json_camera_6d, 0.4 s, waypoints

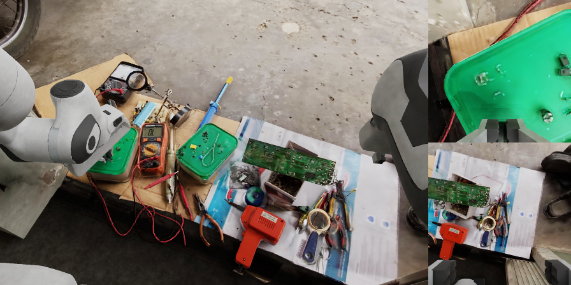R 344 35 539, -3 55 83, 98 17 -8, 78. L -312 40 871, -1 55 83, 56 -69 46, 6. Camera 840, 0 -55 -83
{"right": {"position": [0.344, 0.035, 0.539], "rotation": [0.181, -0.816, 0.549, 0.983, 0.165, -0.078], "gripper": 0.078}, "left": {"position": [-0.312, 0.040, 0.871], "rotation": [-0.826, -0.473, 0.305, 0.563, -0.687, 0.460], "gripper": 0.006}}

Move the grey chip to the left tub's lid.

{"right": {"position": [0.344, 0.035, 0.539], "rotation": [0.178, -0.818, 0.546, 0.984, 0.162, -0.078], "gripper": 0.078}, "left": {"position": [-0.310, 0.039, 0.886], "rotation": [-0.830, -0.465, 0.307, 0.557, -0.694, 0.456], "gripper": 0.002}}
